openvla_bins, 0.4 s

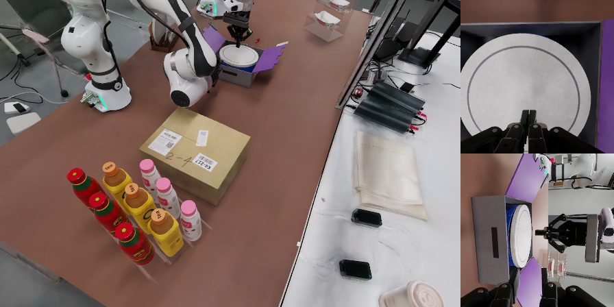R -43 -385 1082, 33 -59 73, 12 -75 -66, 30. L 41 -563 1279, -9 61 79, -92 -35 16, 0. Camera 841, 6 -59 -80

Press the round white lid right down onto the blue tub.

120 139 104 128 128 128 89 129 134 138 128 129 129 2
